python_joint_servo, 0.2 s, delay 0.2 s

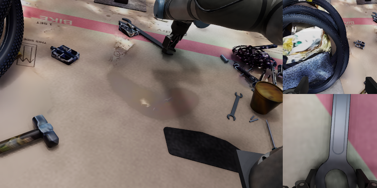R joints -78 -185 -24 -56 95 -40, 895 -299 22, 9 12 -99, 80 -61 0, 66. L joints -46 -53 -110 -86 72 41, 368 441 749, 48 -1 -88, -1 -100 0, 87. Camera -237 -61 708, 75 -11 -66, 3 -98 20
right.servo_j([-1.354, -3.221, -0.426, -0.979, 1.666, -0.705])
right.gripper.move(0.066)
left.servo_j([-0.799, -0.922, -1.927, -1.509, 1.254, 0.724])
left.gripper.move(0.087)

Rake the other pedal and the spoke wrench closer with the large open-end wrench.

right.servo_j([-1.361, -3.210, -0.448, -0.983, 1.686, -0.853])
right.gripper.move(0.026)
